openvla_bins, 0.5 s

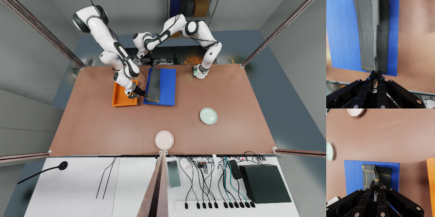R -191 -136 991, 51 34 79, -86 12 50, 12. L -140 -540 1139, 32 35 88, -94 0 34, 11. Camera 1051, -2 -34 -94

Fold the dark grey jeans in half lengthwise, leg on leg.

125 131 138 128 128 128 0 128 130 133 128 128 128 0
